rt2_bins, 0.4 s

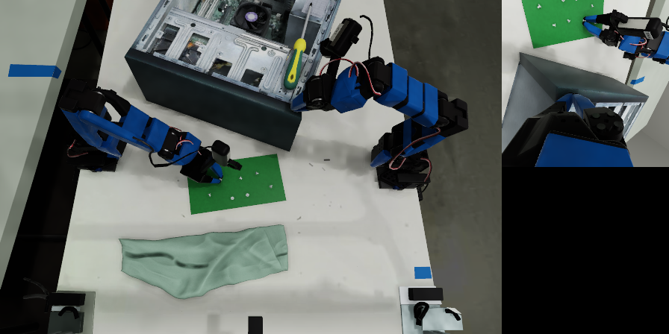R 35 -66 183, 8 64 -76, -15 76 63, 0. L -40 59 16, -9 -55 -83, -91 39 -16, 5. Camera -266 5 678, 34 -2 -94, 5 -100 4

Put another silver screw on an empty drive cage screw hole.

0 128 128 128 128 128 128 255 128 127 136 132 127 128 255
